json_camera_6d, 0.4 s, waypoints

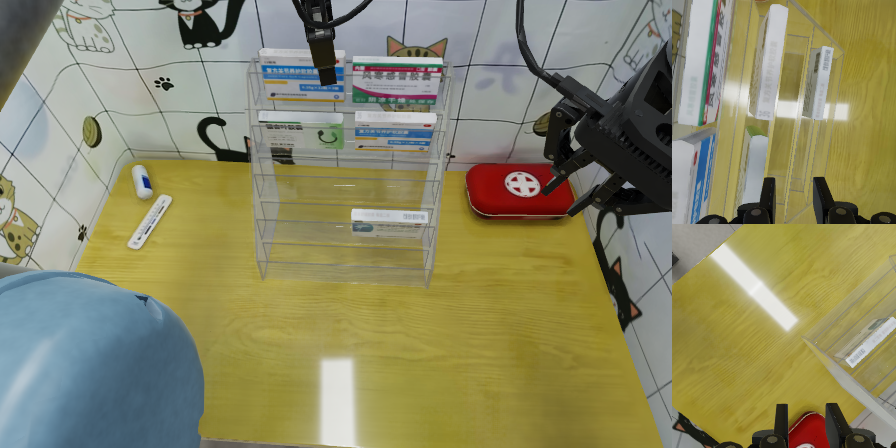R 236 -31 457, -13 41 90, -71 -67 21, 28. L -12 -205 592, 13 60 79, 9 79 -61, 28. Camera 747, -2 -62 -79
{"right": {"position": [0.236, -0.031, 0.457], "rotation": [-0.689, 0.618, -0.380, -0.714, -0.668, 0.208], "gripper": 0.028}, "left": {"position": [-0.012, -0.205, 0.592], "rotation": [0.988, -0.148, -0.049, 0.088, 0.788, -0.609], "gripper": 0.028}}

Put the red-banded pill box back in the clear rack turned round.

{"right": {"position": [0.236, -0.031, 0.457], "rotation": [-0.688, 0.617, -0.381, -0.715, -0.668, 0.208], "gripper": 0.027}, "left": {"position": [-0.139, -0.127, 0.535], "rotation": [0.901, -0.433, 0.020, 0.344, 0.687, -0.640], "gripper": 0.027}}
